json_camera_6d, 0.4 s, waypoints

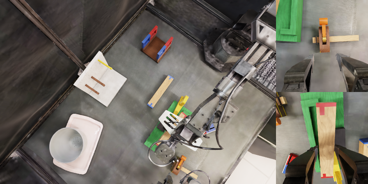R 129 143 660, -7 27 96, -74 -66 13, 28. L 136 318 647, 22 -25 94, 86 50 -7, 43. Camera 766, 0 -18 -98
{"right": {"position": [0.129, 0.143, 0.660], "rotation": [-0.666, 0.705, -0.244, -0.742, -0.657, 0.129], "gripper": 0.028}, "left": {"position": [0.136, 0.318, 0.647], "rotation": [0.455, -0.828, -0.329, 0.862, 0.501, -0.070], "gripper": 0.043}}

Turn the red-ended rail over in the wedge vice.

{"right": {"position": [0.132, 0.150, 0.667], "rotation": [-0.597, 0.775, -0.207, -0.801, -0.590, 0.104], "gripper": 0.000}, "left": {"position": [0.137, 0.319, 0.648], "rotation": [0.452, -0.830, -0.326, 0.864, 0.499, -0.072], "gripper": 0.044}}
